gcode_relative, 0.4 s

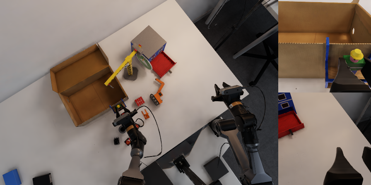R 192 -367 217, 73 -32 -61, -36 -93 6, 34. L 393 112 103, 92 -4 -38, -4 -100 0, 27. Camera 270 65 1088, 13 -9 -99, -56 -83 0

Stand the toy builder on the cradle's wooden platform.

T2 G91 G1 X0.2 Y-0.2 Z0.8 A0.0 B0.0 C0.1 S40.3
